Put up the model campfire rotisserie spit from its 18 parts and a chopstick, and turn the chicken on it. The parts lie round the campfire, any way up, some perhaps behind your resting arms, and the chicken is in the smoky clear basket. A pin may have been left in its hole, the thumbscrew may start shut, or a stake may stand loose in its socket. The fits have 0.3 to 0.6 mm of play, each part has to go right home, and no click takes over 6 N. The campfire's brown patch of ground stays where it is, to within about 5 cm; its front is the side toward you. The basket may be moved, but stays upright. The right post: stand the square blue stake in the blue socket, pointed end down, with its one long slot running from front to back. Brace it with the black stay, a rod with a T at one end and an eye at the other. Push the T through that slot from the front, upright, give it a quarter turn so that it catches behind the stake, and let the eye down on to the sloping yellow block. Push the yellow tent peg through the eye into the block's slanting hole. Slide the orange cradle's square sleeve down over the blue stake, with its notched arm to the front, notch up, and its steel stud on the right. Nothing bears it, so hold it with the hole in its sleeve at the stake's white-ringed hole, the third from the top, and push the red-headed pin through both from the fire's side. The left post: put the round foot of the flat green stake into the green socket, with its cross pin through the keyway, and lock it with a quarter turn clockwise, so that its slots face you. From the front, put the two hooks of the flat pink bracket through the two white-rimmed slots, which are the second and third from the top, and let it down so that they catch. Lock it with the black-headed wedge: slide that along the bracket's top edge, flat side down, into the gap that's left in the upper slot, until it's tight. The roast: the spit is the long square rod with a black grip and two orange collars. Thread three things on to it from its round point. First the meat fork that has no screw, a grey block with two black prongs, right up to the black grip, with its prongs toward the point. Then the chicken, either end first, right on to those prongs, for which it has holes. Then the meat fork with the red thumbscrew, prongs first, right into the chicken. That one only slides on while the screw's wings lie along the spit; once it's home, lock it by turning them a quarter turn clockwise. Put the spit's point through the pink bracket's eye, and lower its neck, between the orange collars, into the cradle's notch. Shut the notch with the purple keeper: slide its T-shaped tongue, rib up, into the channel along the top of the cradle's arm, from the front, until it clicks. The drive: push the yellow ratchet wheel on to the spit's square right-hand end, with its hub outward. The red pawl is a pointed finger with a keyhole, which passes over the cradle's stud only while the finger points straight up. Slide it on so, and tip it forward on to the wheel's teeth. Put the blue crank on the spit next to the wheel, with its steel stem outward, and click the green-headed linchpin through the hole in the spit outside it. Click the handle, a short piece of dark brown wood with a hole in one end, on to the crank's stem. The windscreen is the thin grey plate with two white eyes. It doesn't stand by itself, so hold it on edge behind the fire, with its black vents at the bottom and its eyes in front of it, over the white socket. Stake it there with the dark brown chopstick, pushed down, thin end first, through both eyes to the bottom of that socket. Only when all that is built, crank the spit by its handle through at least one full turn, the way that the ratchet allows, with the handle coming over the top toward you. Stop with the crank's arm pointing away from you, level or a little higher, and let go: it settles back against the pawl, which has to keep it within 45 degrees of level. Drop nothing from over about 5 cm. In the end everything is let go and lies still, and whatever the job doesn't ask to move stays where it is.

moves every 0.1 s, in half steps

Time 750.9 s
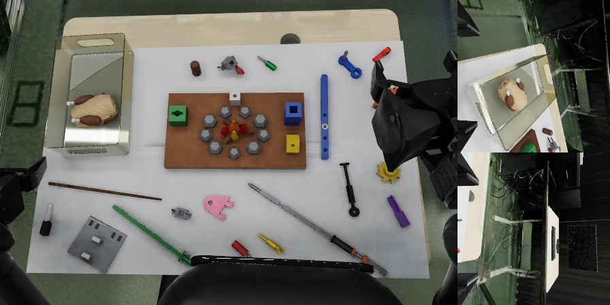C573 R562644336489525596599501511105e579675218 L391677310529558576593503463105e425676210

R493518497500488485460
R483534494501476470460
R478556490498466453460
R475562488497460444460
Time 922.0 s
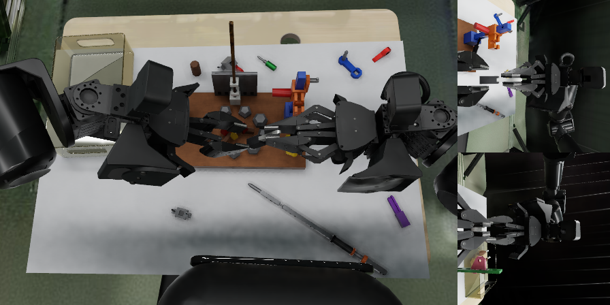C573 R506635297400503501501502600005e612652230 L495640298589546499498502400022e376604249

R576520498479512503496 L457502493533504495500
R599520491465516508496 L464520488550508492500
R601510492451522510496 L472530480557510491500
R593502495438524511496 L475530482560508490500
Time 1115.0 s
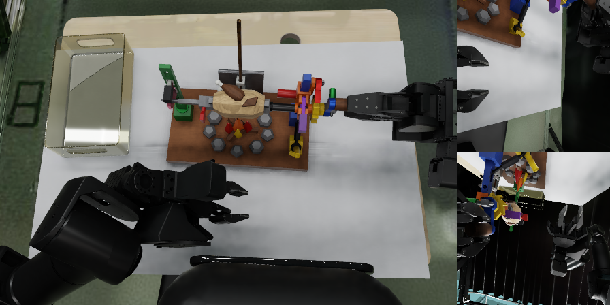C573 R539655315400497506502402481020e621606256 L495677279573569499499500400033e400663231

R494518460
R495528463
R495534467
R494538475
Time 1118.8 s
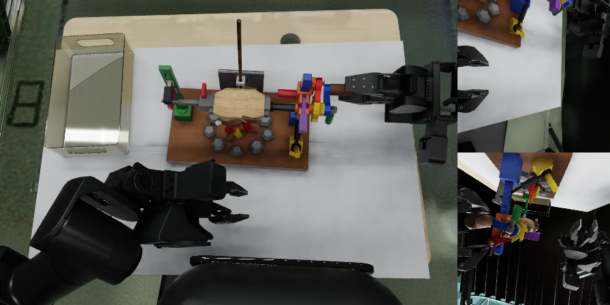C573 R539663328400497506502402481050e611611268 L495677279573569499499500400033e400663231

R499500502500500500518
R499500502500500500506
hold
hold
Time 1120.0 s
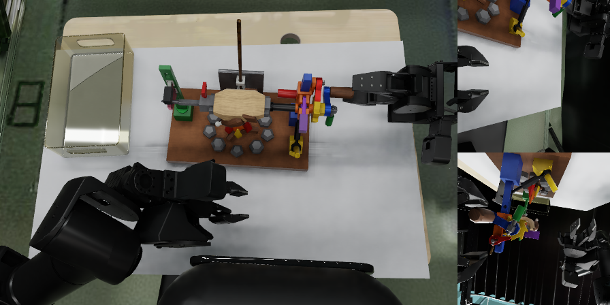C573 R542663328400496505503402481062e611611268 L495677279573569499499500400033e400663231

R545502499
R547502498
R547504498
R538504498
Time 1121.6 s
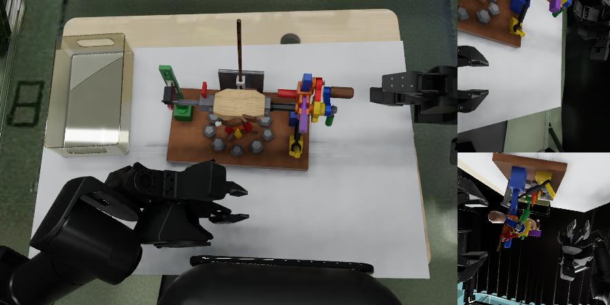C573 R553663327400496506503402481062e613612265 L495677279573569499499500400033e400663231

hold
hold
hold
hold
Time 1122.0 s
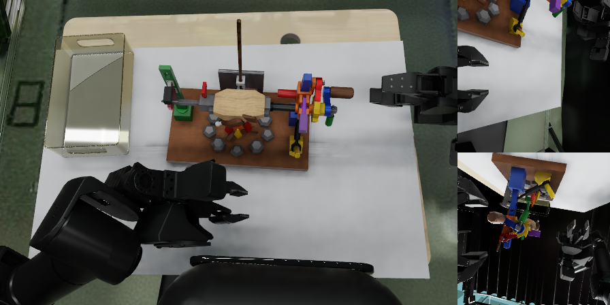C573 R553663327400497506502402481062e613612265 L495677279573569499499500400033e400663231

hold
hold
hold
hold
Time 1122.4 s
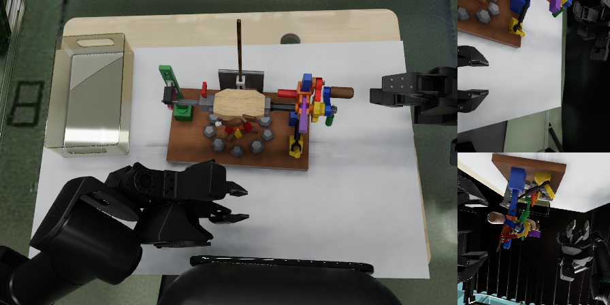C573 R553663327400497506502402481062e613612265 L495677279573569499499500400033e400663231

done
